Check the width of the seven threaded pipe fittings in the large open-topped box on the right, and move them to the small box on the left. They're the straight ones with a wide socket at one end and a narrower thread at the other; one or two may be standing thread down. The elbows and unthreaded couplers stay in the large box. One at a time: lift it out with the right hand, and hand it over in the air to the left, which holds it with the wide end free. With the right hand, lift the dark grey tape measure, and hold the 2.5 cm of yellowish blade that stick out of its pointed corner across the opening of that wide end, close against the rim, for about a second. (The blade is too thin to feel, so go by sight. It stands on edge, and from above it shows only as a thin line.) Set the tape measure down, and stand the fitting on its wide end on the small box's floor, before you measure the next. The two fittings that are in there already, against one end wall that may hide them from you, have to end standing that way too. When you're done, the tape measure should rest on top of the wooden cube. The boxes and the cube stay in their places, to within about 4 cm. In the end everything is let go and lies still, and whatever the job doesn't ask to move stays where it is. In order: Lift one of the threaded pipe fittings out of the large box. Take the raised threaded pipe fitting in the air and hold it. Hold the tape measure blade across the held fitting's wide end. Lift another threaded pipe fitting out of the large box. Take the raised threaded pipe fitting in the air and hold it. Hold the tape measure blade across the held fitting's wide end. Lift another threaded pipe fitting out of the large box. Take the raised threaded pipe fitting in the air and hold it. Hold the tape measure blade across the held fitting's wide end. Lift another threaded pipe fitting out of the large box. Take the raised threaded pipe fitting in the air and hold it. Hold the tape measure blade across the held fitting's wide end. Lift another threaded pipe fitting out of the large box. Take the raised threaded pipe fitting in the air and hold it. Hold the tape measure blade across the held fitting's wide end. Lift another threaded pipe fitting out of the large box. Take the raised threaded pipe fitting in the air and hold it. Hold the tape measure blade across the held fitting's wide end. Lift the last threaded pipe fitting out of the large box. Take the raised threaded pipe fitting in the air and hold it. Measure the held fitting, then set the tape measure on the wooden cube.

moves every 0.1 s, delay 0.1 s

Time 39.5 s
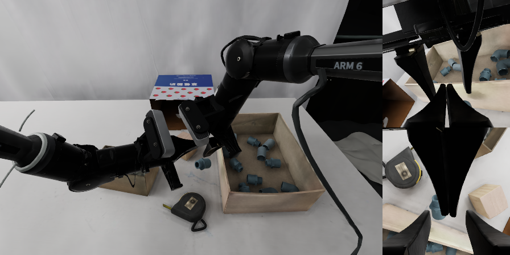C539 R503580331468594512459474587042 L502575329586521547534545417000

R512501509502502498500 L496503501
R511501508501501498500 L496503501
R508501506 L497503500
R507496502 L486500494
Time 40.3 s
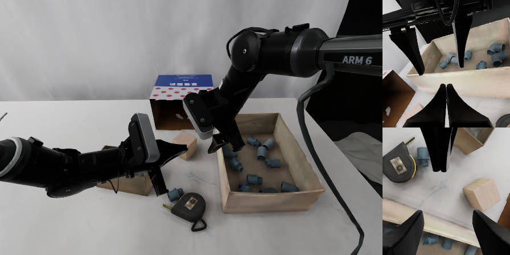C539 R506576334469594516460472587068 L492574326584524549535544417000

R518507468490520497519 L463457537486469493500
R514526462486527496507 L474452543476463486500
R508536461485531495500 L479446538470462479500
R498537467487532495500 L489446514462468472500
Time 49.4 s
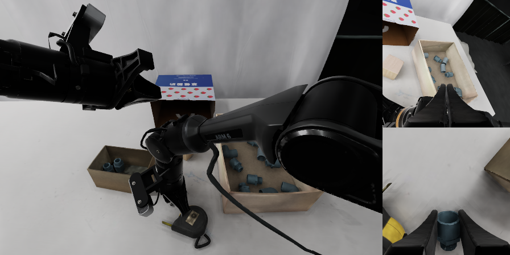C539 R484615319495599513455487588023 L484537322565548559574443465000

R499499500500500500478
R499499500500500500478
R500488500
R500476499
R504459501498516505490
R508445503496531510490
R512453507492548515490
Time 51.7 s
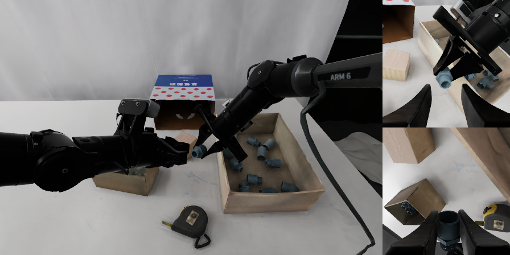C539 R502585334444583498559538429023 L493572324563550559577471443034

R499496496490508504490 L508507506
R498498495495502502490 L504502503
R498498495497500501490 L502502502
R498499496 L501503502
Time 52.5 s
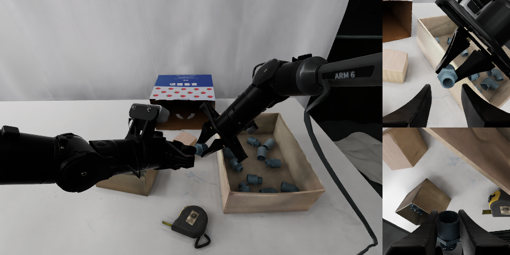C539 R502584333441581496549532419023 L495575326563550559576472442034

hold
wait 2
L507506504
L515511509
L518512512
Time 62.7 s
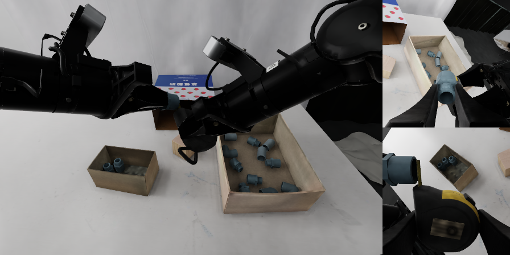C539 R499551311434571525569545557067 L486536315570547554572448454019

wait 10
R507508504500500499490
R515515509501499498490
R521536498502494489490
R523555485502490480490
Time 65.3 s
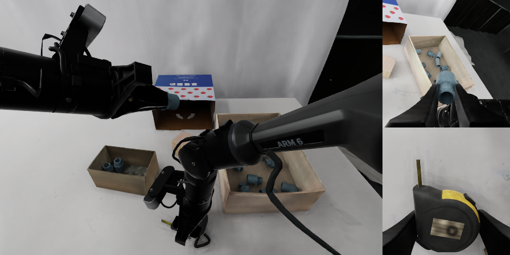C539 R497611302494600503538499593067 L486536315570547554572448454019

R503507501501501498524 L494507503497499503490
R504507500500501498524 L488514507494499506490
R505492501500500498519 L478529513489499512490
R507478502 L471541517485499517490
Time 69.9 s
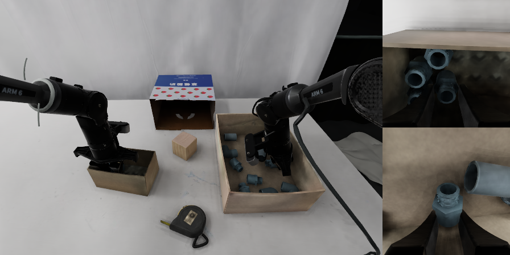C539 R565612345537592510509486599023 L443608334500600498599500486027

R500500500500500500478
R500500500500500500478
hold
R498490499 L501489501
R496480499 L502478502
R484461495503499504490 L510457503502497497508
R472445491505498508490 L518439502503494495508
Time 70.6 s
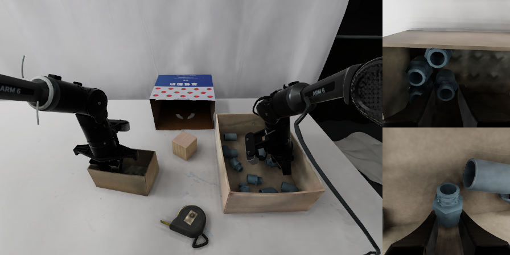C539 R565609345537592510510485598023 L443605334500600498599500485028

R453443484510496517490 L537438493505484486500
R439449477513494524490 L553443483505475478500
R430458472516492529490 L564450476503470472500
R426463471518491531490 L568453474502468469500
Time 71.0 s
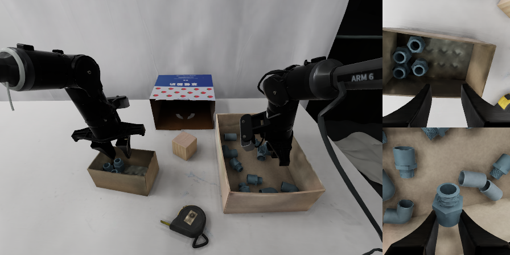C539 R552592339519596522511476596023 L455587332515599506599485501034

R424463473519491531490 L569455475500468467500
R424462474520492532490 L569455477498468465500
R425461474521492532490 L568455478496470465500
R427461474521493531490 L567454479494471464500
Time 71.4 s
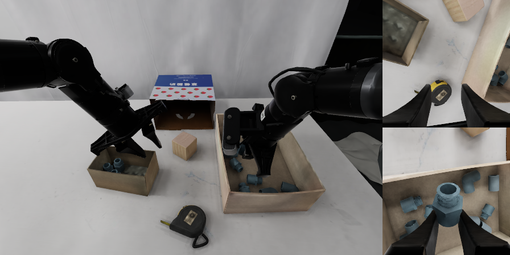C539 R528582330484589542513460591023 L478573323544588517582453533034

R440466479517495526490 L555461483494477470500
R453471484513497522490 L542468488494482475500
R473480492508499514490 L523480494496489485500
R486487497504500508490 L511488499498494492500
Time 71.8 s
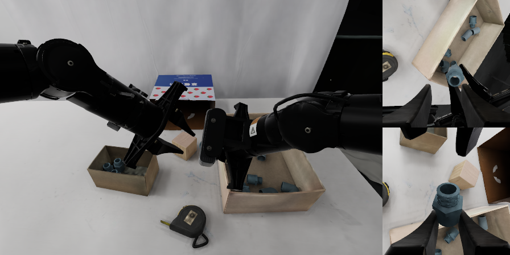C539 R510574323460574555519448583023 L496562318563573525555435553034

R493491499502500504490 L504493501499497496500
R495493499502500503490 L502494501500498497500
R496493499 L501494501
R497493500 L501495500
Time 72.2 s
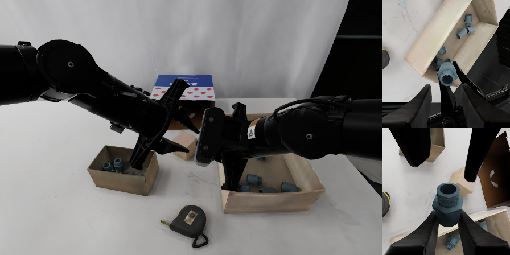C539 R508573322458571556522448583023 L497561318565571527551434555034

R497494500 L501496500
R498496500 L501497500
R498497500
R499498501
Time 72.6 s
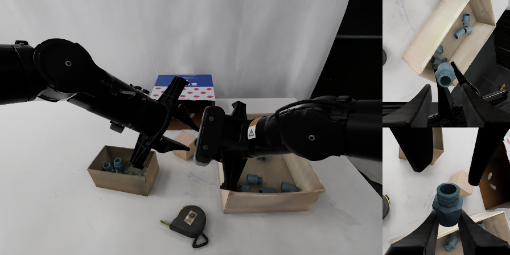C539 R507572322457570557522447582023 L498560318566570527549433556034

R499498501
hold
L506506501500501500500
L512513502499502499500
L515517504
L516521505
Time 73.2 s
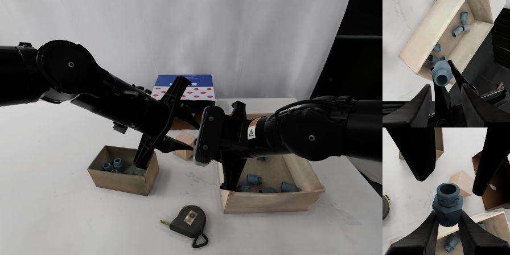C539 R507572322456570557522447582023 L500561318567569527548432555034

L510517504
L505512502
L502508502
L501507501
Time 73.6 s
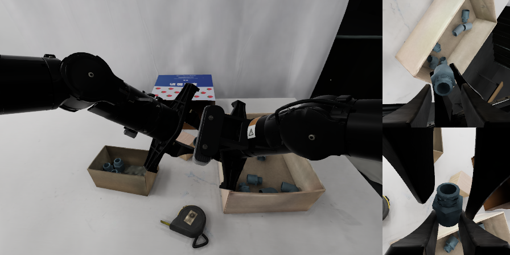C539 R507572322456570557523447582023 L503564319568569527547432556034

L501507501
L501507501
L500506501500501501466
L500503500500500501466
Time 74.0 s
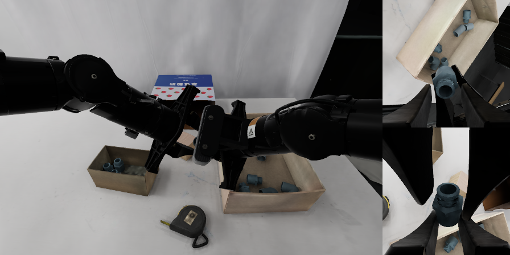C539 R507572322456570557523447582023 L503565319567569526548432556027

L500502500500500500482
L500501500500500500483
L500501500500500500483
L500501500500500500483
R500501500500500499522
R500501500500500499522
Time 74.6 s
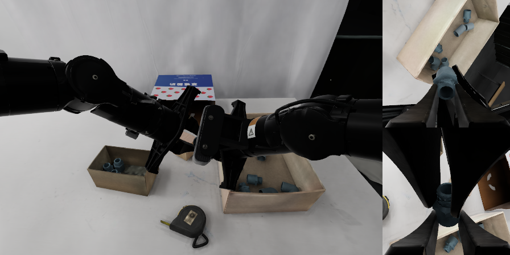C539 R507572322456570557523447582025 L503565319567569526549432555018

R500500500500500500517
hold
hold
hold
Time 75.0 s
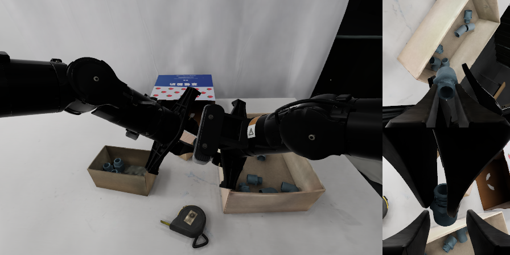C539 R507571323457569558523447581043 L503566319567570526549433555018

hold
R505494494 L491490497
R510488488 L483482493
R517496471493500498540 L467465486
R523509457487501496540 L453453482501500501490
R522534447477504493538 L453450483517508505490
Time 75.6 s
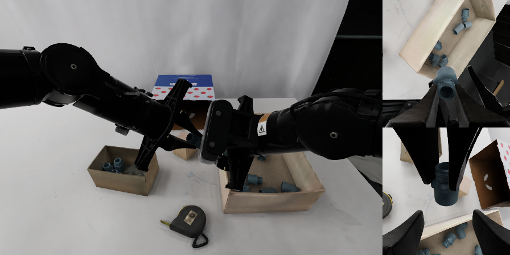C539 R510567318456570557522447582067 L498559316568569525548432555018

R520553442469507490519 L459450487532516508490
R505558453464511485507 L475459495545522511490
R493555465462514482500 L486469500551524513490
R475549486467515480500 L493477505553522516490
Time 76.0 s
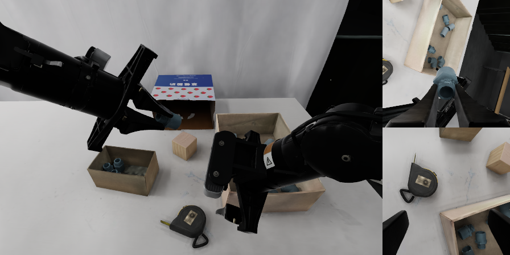C539 R513581301467588533524474593095 L487544313569563536560423520018

R463543502472515480500 L497479506553521517490
R464535509481512484500 L498481506545516515490
R472529508487509488500 L498483505537512512490
R487518503492505492500 L498488503522507507490
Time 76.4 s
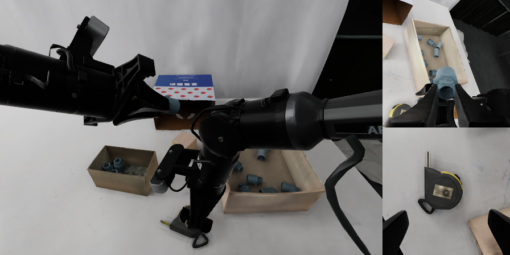C539 R500594302489599510535495594095 L487539314569552550571438466018

R498510500495503495500 L497491502512503503490
R504504497497501497500 L497493501505501500490
R505503497498501497500 L497494500503500500490
R504502497498501498500 L497494501
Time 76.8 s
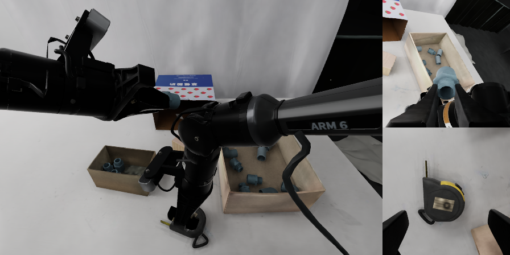C539 R497597303492599507537497593095 L487538315569549553572447455018

R504502497498501498500 L497494501
R504502498 L498495501
R503502499 L499496501
L499497501
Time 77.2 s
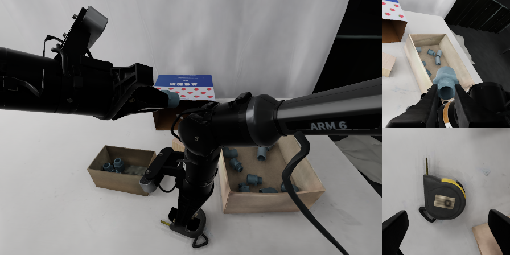C539 R498597302494600505537497593095 L486537315569548553572447454018

L500498501
hold
hold
hold
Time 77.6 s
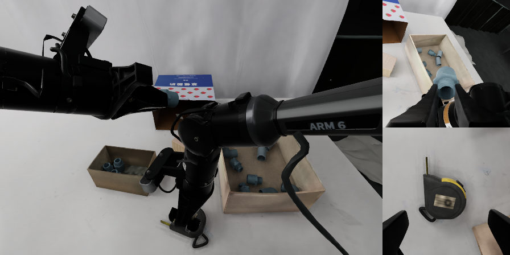C539 R498597302494600505537498593095 L486537315569548554572448455018

R499510499500501500500
R497519499500502500500
R497532499
R494539499501502500500
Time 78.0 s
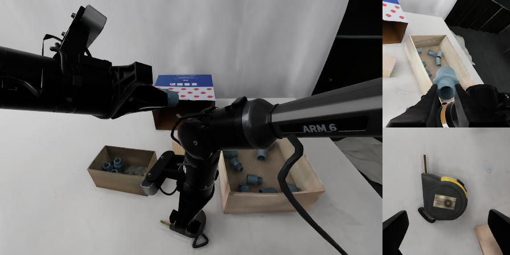C539 R498601302495600504539498592095 L486536315569548554572447455018

R494535500
R495528500
R496516501
R497507501
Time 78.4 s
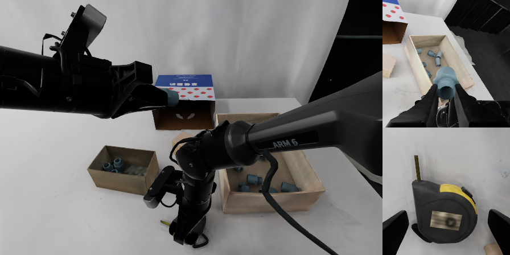C539 R498612302497600504541498591095 L486536315569548554572447455018

R497502500
R497501499
R497501499
R497501499
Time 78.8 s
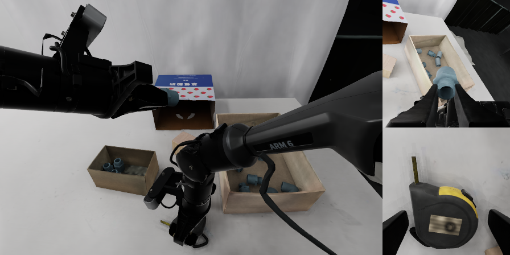C539 R498613302496600504541498591095 L486536315569548554572447454018

R498501500500499501460
R500501500500499501460
R500500500500499501460
R500500500500500500460
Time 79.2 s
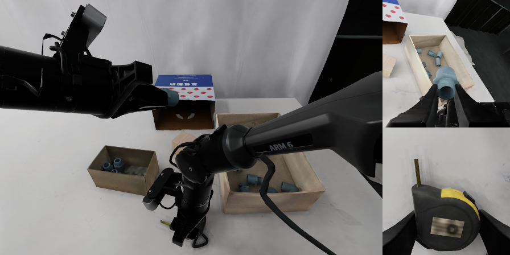C539 R497613302495600505541498591068 L486536315569548554572447454018

R501501500500500500460
R500500500500500500460
R502489500
R503479500500501501490
R513458500502507508490
